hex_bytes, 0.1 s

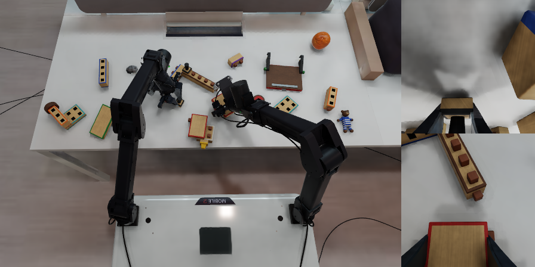R 91 857 480, -39 72 57, 82 0 57, 63. L -89 887 492, 34 93 -14, 42 -2 91, 31. Camera 907, 1 93 36, 100 -1 0

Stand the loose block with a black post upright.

8008008007FC808809C0D80A7FF814800800800FFF
